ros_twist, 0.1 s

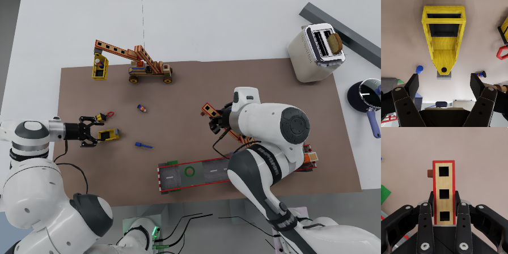R 510 32 304, 34 29 -89, 70 -72 3, 32. L 518 550 82, 9 -70 -71, 99 13 -1, 78. Camera 324 140 934, 23 -2 -97, -5 -100 1

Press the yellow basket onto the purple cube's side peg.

right_twist: {linear: {x: 0.013, y: -0.010, z: -0.013}, angular: {x: -0.09, y: 0.05, z: -0.07}}
right_gripper: {position: 0.000}
left_twist: {linear: {x: 0.000, y: 0.000, z: 0.000}, angular: {x: 0.00, y: 0.00, z: 0.00}}
left_gripper: {position: 0.078}
